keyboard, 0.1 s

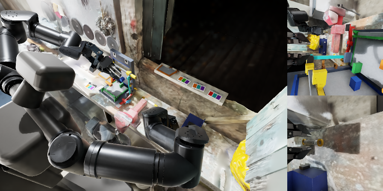R 176 795 291, 37 87 -34, 68 0 74, 25. L -147 613 656, 75 54 -39, 45 1 89, 20. Camera 824, 0 77 64, 100 0 0

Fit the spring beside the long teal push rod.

R> f1
